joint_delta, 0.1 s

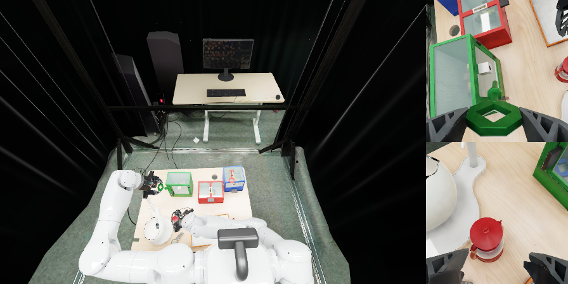R joints -56 -98 11 -92 82 51 -67, 277 272 152, 39 43 -81, 76 -65 2, 53. L joints 33 -7 -37 -88 -19 -14 -79, 412 378 310, 21 -44 -87, -93 18 -32, 42. Camera -57 72 1274, 64 -1 -77, -3 -100 -1

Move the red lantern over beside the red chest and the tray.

R537487470522550458486501 L500500500500500500500458
